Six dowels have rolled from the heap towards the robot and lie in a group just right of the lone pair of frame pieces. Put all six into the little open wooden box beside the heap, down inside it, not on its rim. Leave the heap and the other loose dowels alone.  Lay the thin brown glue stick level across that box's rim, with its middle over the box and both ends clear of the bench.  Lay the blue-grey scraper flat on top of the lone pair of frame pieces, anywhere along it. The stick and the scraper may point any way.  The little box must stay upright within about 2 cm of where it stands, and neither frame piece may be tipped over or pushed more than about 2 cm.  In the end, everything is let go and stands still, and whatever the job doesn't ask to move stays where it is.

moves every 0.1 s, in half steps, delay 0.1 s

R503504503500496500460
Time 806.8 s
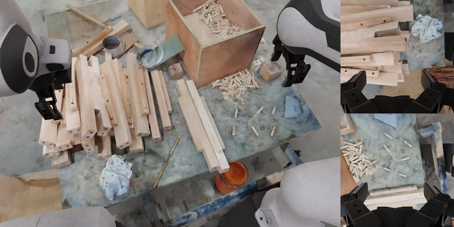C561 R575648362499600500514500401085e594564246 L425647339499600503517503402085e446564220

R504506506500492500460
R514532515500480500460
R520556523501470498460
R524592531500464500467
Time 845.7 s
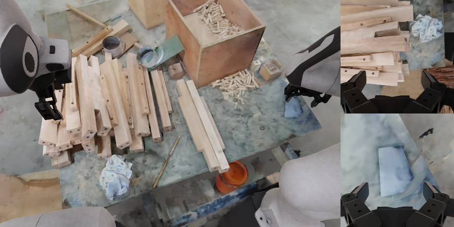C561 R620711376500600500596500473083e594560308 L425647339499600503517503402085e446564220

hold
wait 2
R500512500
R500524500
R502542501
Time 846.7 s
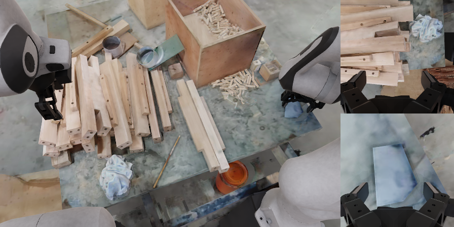C561 R620721375500600500596500473083e595564318 L425647339499600503517503402085e446564220

R501512503
R501504503500500500470
R501502503500500500470
R502502501500500500474
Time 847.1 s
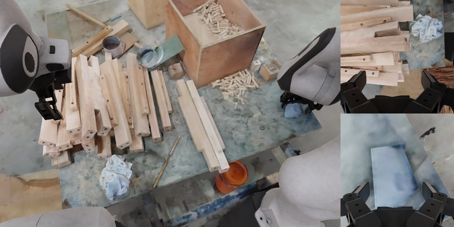C561 R620722375500600500596500473075e595566321 L425647339499600503517503402085e446564220

R500504500500500500483
R500504500500498500488
R500504500500498500488
R501504498500500500488
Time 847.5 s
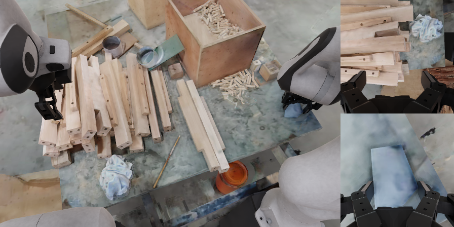C561 R620722376500600500596500474066e595565320 L425647339499600503517503402085e446564220

R501504498
R501504498
R501504498
R501492498
R501478498
R487452496500498500490
R470434495500496500490
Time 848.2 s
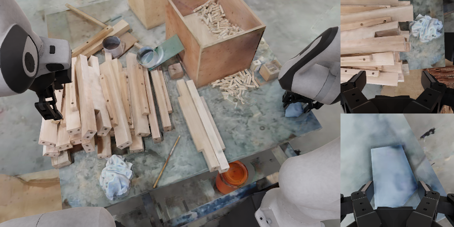C561 R620720376500600500597500474066e595564317 L425647339499600503517503402085e446564220

R431434486498488499490
R404444478498482499490
R378468467500480500490
R371484463500480500490
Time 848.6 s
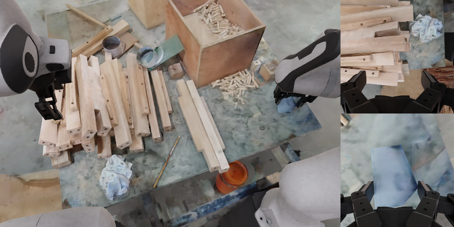C561 R604707373499600500599500484066e591558301 L425647339499600503517503402085e446564220

R369498456501478498490
R369498456501478498490
R372500446500478500490
R372498442500478500490
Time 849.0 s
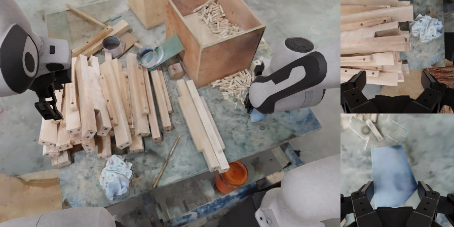C561 R576706363500600500600500502066e587556291 L425647339499600503517503402085e446564220

R372498436502478501490
R372500429500478500490
R380506428499480502490
R386512430500482500490
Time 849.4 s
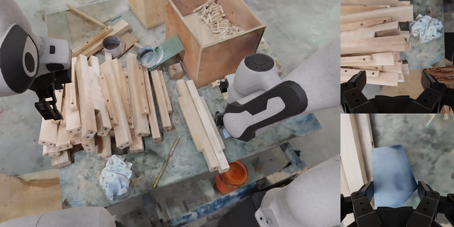C561 R549706349500600500598500520066e584556287 L425647339499600503517503402085e446564220

R417516446500486500490
R443518463500492500490
R478512489
R493508496
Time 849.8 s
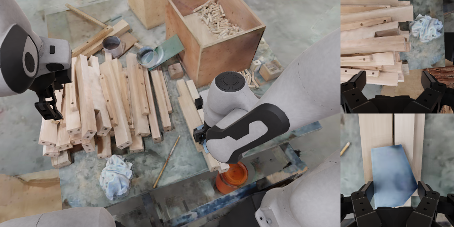C561 R533709339500600500596500529066e579556288 L425647339499600503517503402085e446564220

R500504500500500500518
R499502502500500500518
R499502502500500500518
R499500502500500500509
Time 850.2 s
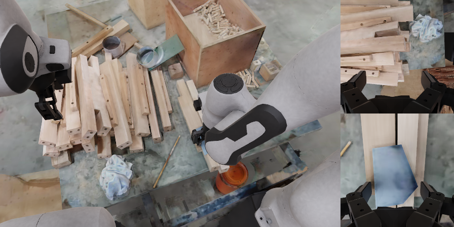C561 R533710338500600500596500529079e578556289 L425647339499600503517503402085e446564220

hold
hold
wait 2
R500492500
R500484500
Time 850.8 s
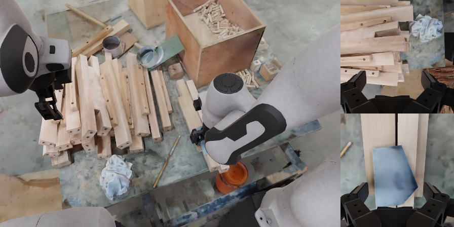C561 R532710339500600500596500529083e578556289 L425647339499600503517503402085e446564220

R482472492500510500500
R465468485500520500500
R431478472500536500460
R412488465500548500460
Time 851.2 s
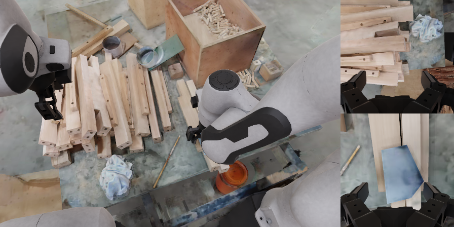C561 R527705337500600500598500517082e579556285 L425647339499600503517503402085e446564220

R395500460500554500460
R393504461498558499460
R404510467498552499467
R413514470501548498476
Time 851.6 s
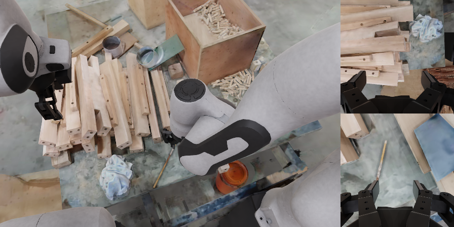C561 R506705329499600500597501476048e572557289 L425647339499600503517503402085e446564220

R444514480501532498485
R464512486500516500494
R490504499500508500500
hold
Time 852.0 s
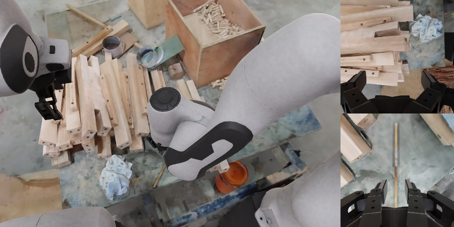C561 R495707326500600499590500457028e566560295 L425647339499600503517503402085e446564220

hold
hold
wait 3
R502512501
R503526499
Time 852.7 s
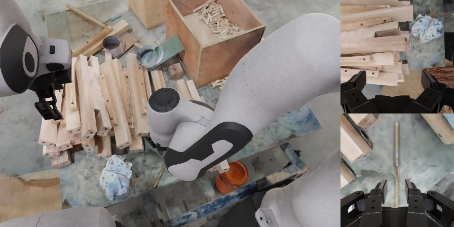C561 R495708325500600500590500456028e565560296 L425647339499600503517503402085e446564220

R501544498
R498550499
R497544501
R497536501
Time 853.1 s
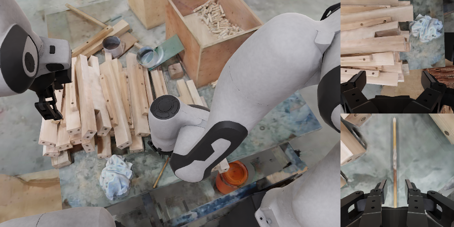C561 R496716325500600500590499456028e561563302 L425647339499600503517503402085e446564220

R497522501
R496512501
R496504501500500500472
R498504499500500500472
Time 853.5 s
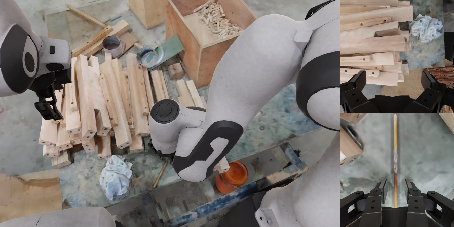C561 R495720325500600500590500456026e557565306 L425647339499600503517503402085e446564220

R501504498500500500475
R500502500500500500485
R498502499499500502494
R498502499499500502495
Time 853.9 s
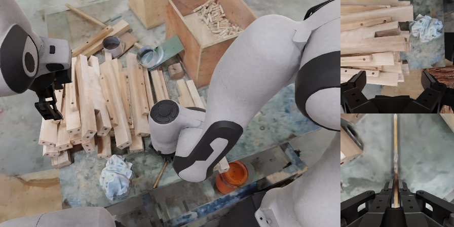C561 R495720325501600500590500456005e557565306 L425647339499600503517503402085e446564220

R500502500500500500495
R501502498500500500495
hold
R501488498
R501472498
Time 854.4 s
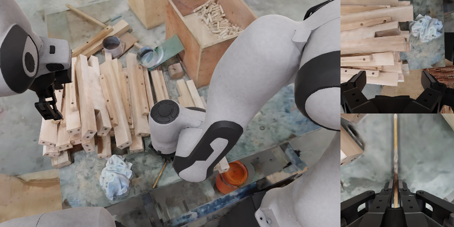C561 R495720325500600500590500456005e558565305 L425647339499600503517503402085e446564220

R502442501
R503422503
R521422513500502500495
R536432524500506500495
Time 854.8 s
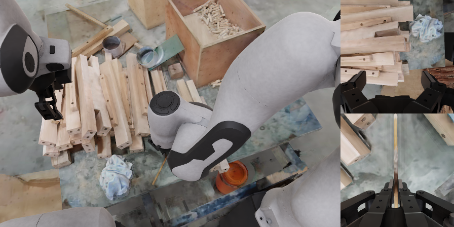C561 R496709326500600500590500456005e565560297 L425647339499600503517503402085e446564220

R570460550500512500495
R591482563500514500495
R612498570500516500495
R616498569499516502495
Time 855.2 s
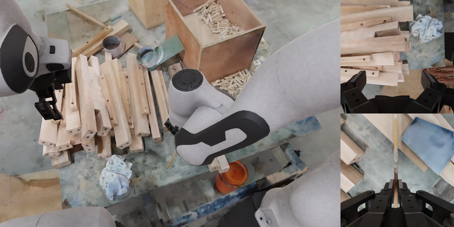C561 R512702337501600500585499447005e575557287 L425647339499600503517503402085e446564220

R620494564499516502495
R623496563501516503495
R621496562502516501495
R621498562502516501495
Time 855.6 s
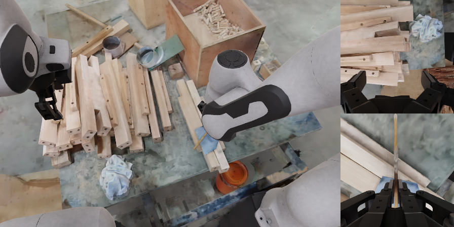C561 R538702351500600500577500437005e582556285 L425647339499600503517503402085e446564220

R621496566500518500495
R621496568500518500495
R615498573501516498495
R610498577501516498495
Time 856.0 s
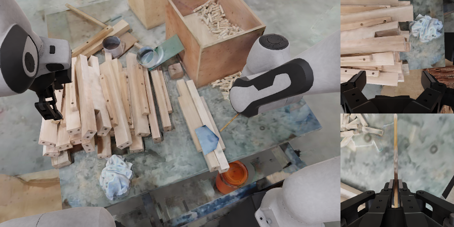C561 R564702365500600500567500426005e586556288 L425647339499600503517503402085e446564220

R605498584500516500495
R601498591500516500495
R589500602500516500495
R579500607499516502495
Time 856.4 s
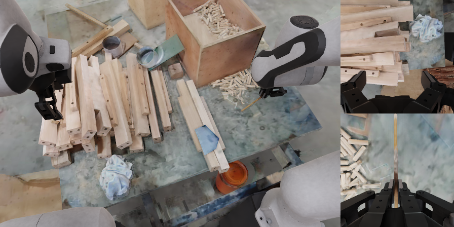C561 R587702383500600501557500418005e588558301 L425647339499600503517503402085e446564220

R568504621499516502495
R563508630497516501495
R542516623498514499495
R530518610499512502495
